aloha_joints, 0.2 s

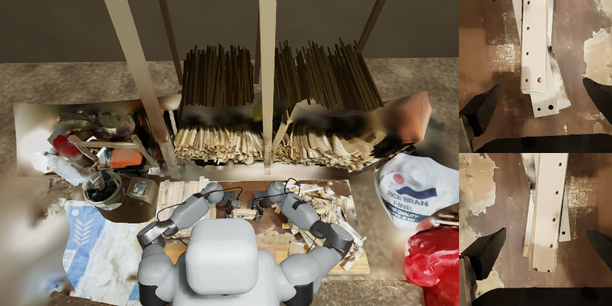R joints -26 50 -32 79 -4 -25 -59, 434 -134 63, 1 32 -95, 100 -1 1, 92. L joints 26 -71 31 -75 16 36 61, 434 -29 64, -1 -32 -95, -100 2 0, 92. Camera -95 -33 1542, 54 2 -84, 0 -100 -3
[0.451, -1.239, 0.538, -1.302, 0.280, 0.629, 1.071, 0.92, -0.453, 0.865, -0.555, 1.381, -0.074, -0.431, -1.027, 0.92]

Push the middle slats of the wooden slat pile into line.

[0.456, -1.273, 0.556, -1.236, 0.293, 0.616, 1.050, 0.91, -0.456, 0.903, -0.574, 1.320, -0.092, -0.421, -1.011, 0.91]
